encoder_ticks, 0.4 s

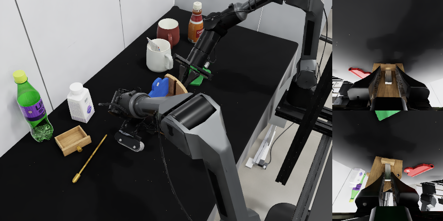R joints 10 103 -57 61 44 57, 342 -103 64, 19 66 -73, -98 7 -19, 13. L joints -20 115 -78 -38 52 -83, 360 72 32, 0 -51 -86, 100 -4 2, 36. Camera -2 635 787, 33 -61 -72, -88 -48 0
2162,3216,1397,2739,2550,2691,13,1819,3353,1164,1614,2636,1107,36

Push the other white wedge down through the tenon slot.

2156,3284,1283,2628,2651,2855,0,1816,3356,1165,1620,2637,1102,0
